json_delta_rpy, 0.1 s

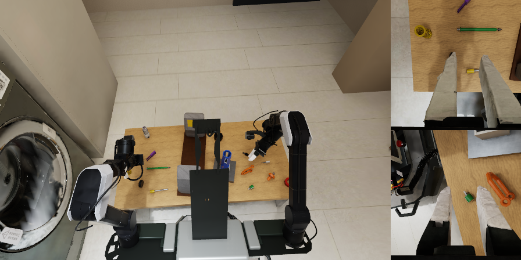R 304 -223 442, -31 60 -74, 82 -22 -53, 25. L 270 327 547, 58 1 -81, 3 -100 0, 25. Camera -189 39 1439, 56 1 -83, -3 -100 -3

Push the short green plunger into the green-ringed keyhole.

{"right": {"position": {"x": -6.4, "y": -8.5, "z": -18.3}, "rotation": {"roll": 3.3, "pitch": -3.7, "yaw": 4.8}, "grip": 0.27}, "left": {"grip": 0.24}}
